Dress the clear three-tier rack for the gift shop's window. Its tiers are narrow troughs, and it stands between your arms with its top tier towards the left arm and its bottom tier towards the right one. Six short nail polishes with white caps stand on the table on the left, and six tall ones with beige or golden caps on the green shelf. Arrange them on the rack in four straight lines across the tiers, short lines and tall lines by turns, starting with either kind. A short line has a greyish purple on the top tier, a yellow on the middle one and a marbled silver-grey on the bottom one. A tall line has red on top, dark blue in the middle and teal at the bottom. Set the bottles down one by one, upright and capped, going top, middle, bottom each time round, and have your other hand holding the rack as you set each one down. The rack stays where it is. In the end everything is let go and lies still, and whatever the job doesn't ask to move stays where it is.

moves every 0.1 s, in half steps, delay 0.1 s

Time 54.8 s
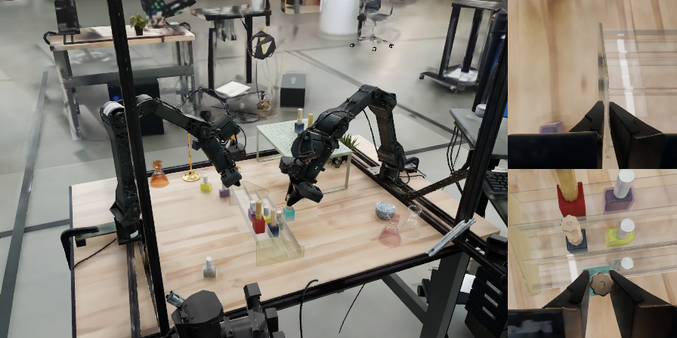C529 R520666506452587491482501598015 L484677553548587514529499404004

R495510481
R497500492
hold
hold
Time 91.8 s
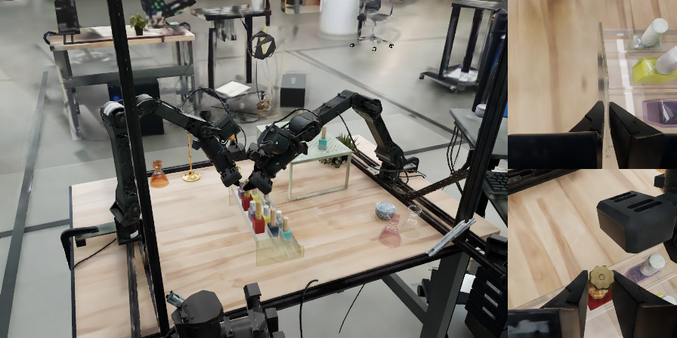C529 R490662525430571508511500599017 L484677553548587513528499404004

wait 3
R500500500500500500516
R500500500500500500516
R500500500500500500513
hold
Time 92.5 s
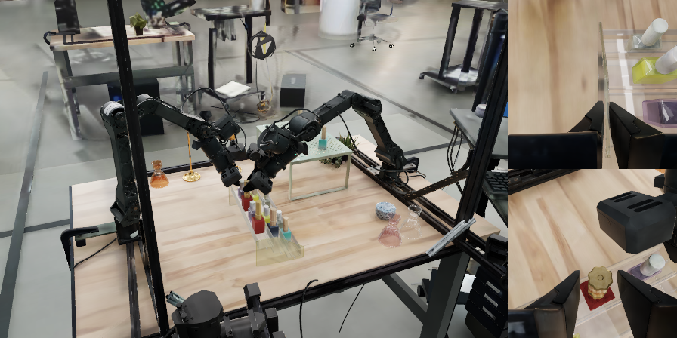C529 R490662525430571508511500599030 L484677553548587513528499404004

R504490502
R509478499
R515464500
R520458504
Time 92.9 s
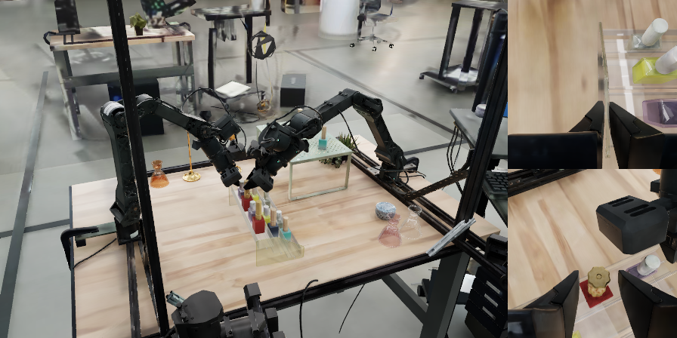C529 R491659525430571508511500599031 L484677553548587513528499404004

R529462525500498500515
R535466547500496500515
R546470577503492499509
R554468594503488499500
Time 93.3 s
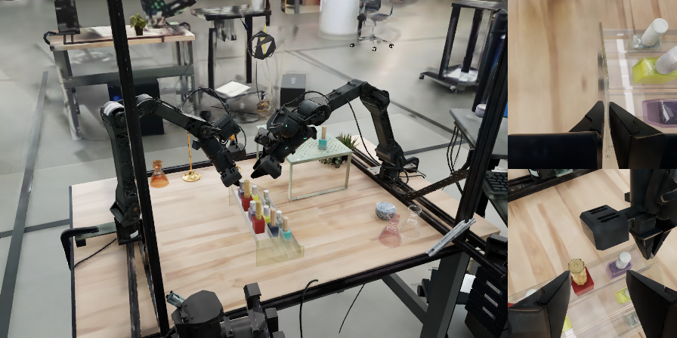C529 R497651531430571506509500600045 L484677553548587513528499404004

R559466604502482501500
R559466609502480501500
R559466609502478501500
R560466611503478499500
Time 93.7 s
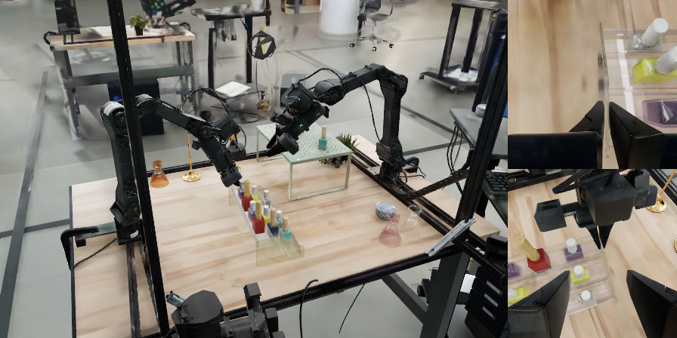C529 R508644552430571498497500600045 L484677553548587513528499404004

R559466609503476499500
R561466609502476501500
R561470609504476500500
R561470609504476500500
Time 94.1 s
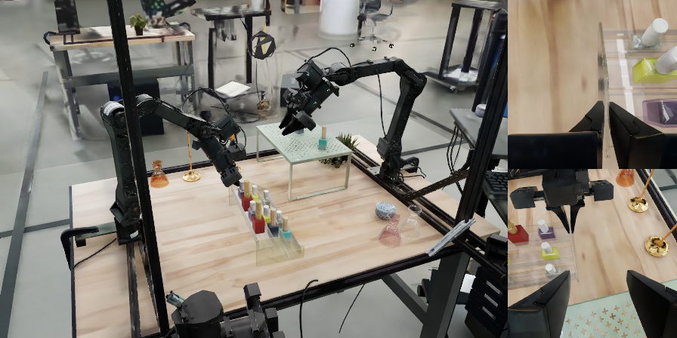C529 R520636574431571487482500598045 L484677553548587513528499404004

R561476609503476499500
R562480612503478499500
R561486614503480499500
R562490612503482499500
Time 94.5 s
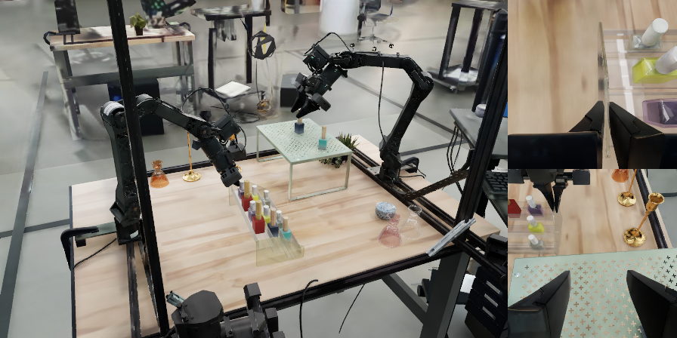C529 R532631597434571477467500594045 L484677553548587513528499404004

R555494598503486499500
R547498586503490499500
R532500559500494500500
R522500541
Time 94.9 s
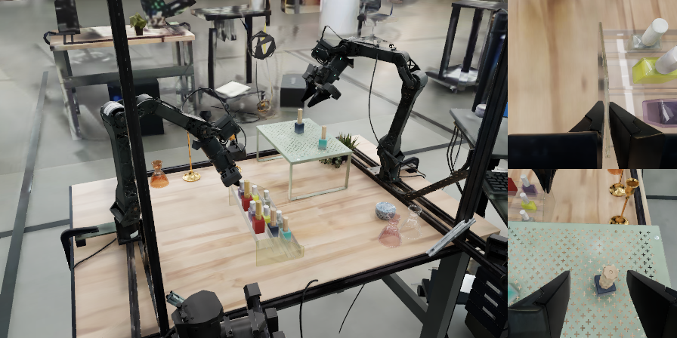C529 R542629615436571472459499591045 L484677553548587513528499404004

R508498516
R504500506
hold
hold
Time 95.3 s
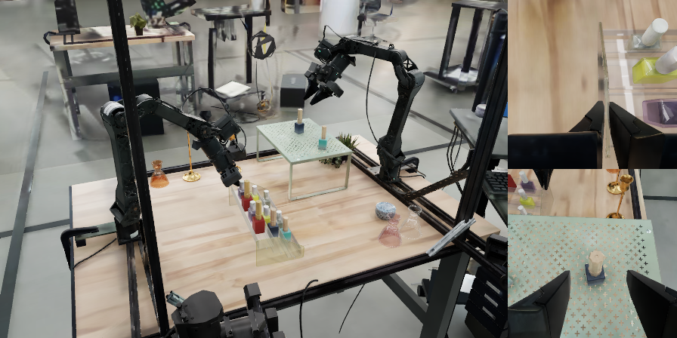C529 R544629619436571471458500591045 L484677553548587513528499404004

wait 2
R489516495500498500500
R480528490500496500500
R469546485500496500486
R464554483500498500486
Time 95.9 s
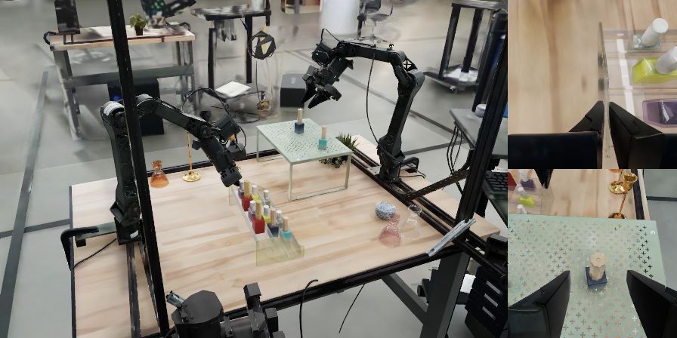C529 R541633618436571469457500590043 L484677553548587513528499404004

R469546487500498500491
R478528491
R489512495500500500468
R496506498501500498468
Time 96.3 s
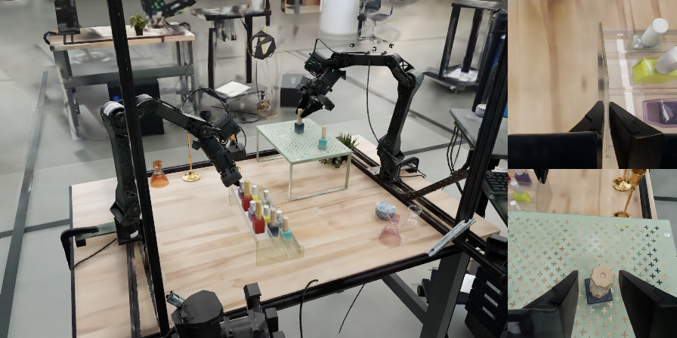C529 R536641615437571469455500590025 L484677553548587513528499404004

R500502500500500500481
R500500500500500500483
R501500503500502500483
R501502503500502500483
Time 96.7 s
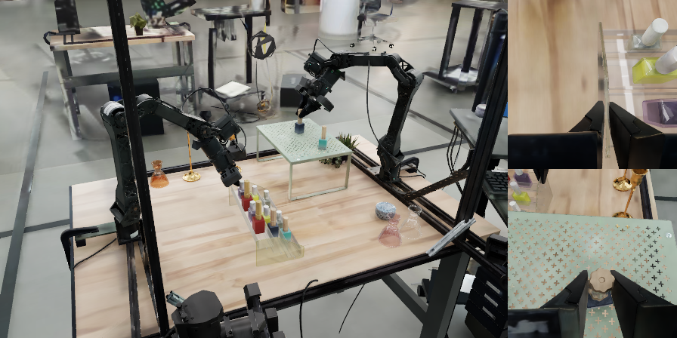C529 R536641615437571469456500590017 L484677553548587513528499404004

hold
hold
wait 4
R500488500
R501476498
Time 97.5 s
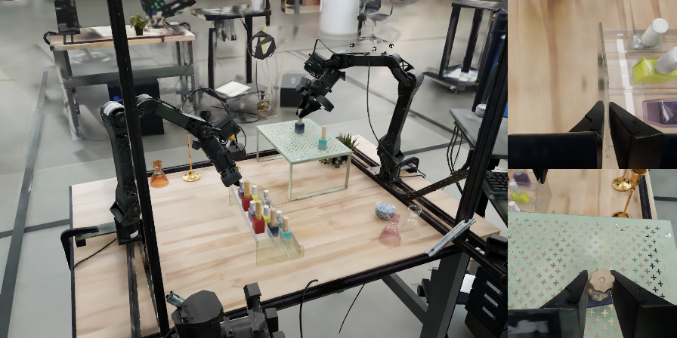C529 R536641615436571469456500590017 L484677553548587513528499404004

R493474486
R485480472
R471484440499502502490
R459482416499506502490
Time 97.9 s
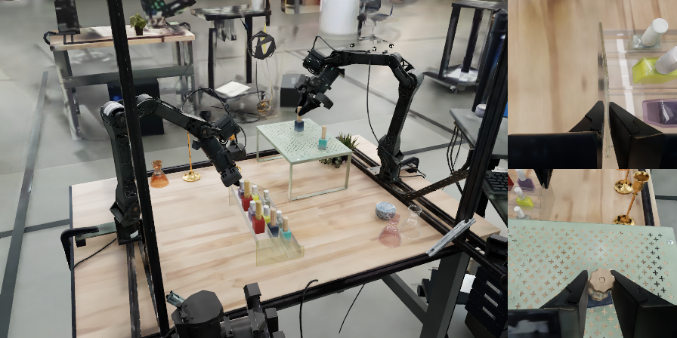C529 R534638611437571469456500590017 L484677553548587513528499404004

R450484391497508501490
R444486378497512503490
R444492369497514503490
R444494369497514503490
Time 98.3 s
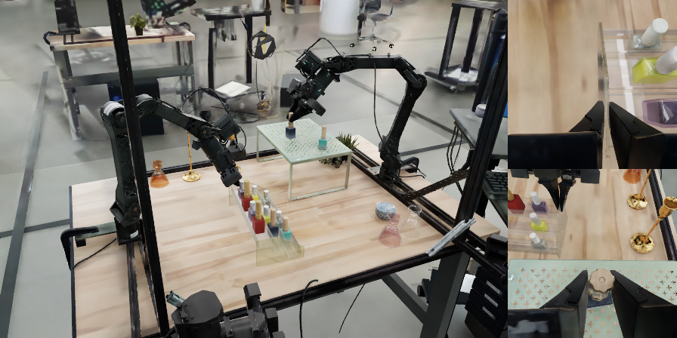C529 R524636589435571473462500593017 L484677553548587513528499404004

R447508370497514503490
R450520369497516501490
R455538373497516501490
R457550378497514501490
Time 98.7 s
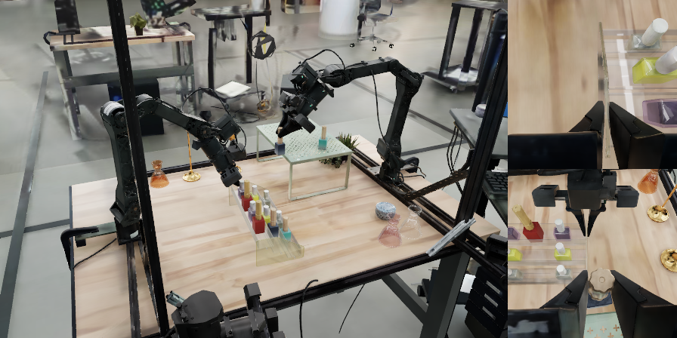C529 R514639563433571480471500596017 L484677553548587513528499404004

R455558384497514501490
R455562382497514501490
R457556394497510501490
R461550406497508501490
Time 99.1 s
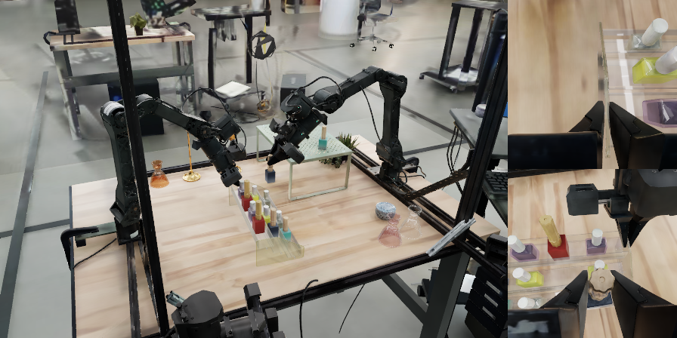C529 R506652540431571487481499598017 L484677553548587513528499404004

R471532434
R482522456
R491506479
R497500492
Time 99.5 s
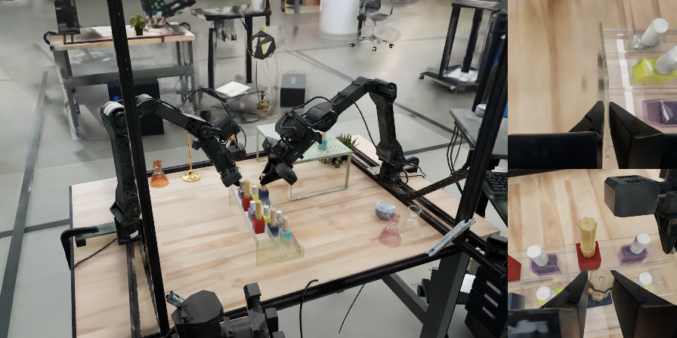C529 R501660528431571488483500599017 L484677553548587513528499404004

R499496497
R498496499
R498496499
R498496499
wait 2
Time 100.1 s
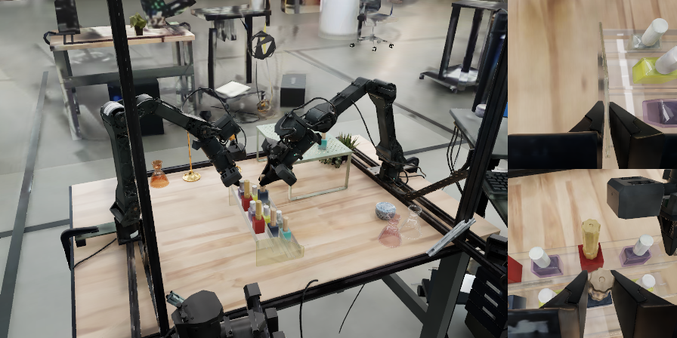C529 R501660527430571488483500599017 L484677553548587513528499404004

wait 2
R496510500
R493520497
R493536497
R496546498
R498542499
